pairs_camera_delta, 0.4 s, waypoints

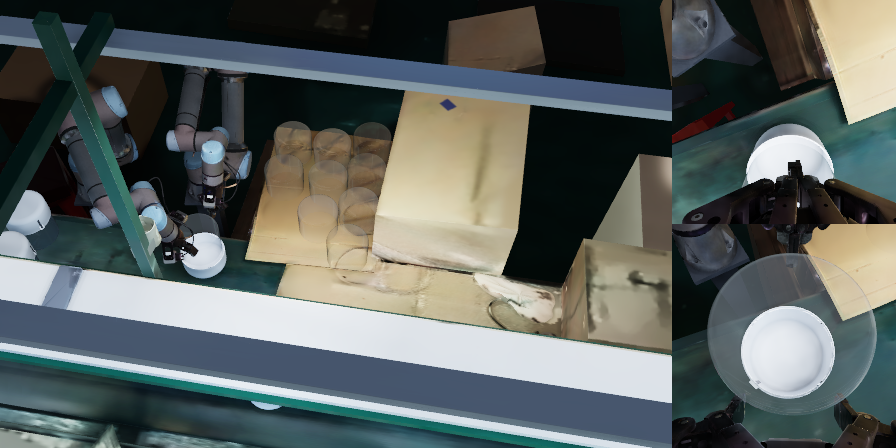R -554 93 2531, 14 38 92, 86 41 -30, 88. L -466 -32 2605, -12 74 66, 86 41 -30, 0. Camera 2299, 0 -58 -81

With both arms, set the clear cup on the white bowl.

R: position x=+1 y=+11 z=+16 rotation rx=+0.2 ry=+0.3 rz=-0.2 grip=-1 | L: position x=-1 y=+13 z=+15 rotation rx=+0.0 ry=-0.1 rz=+0.0
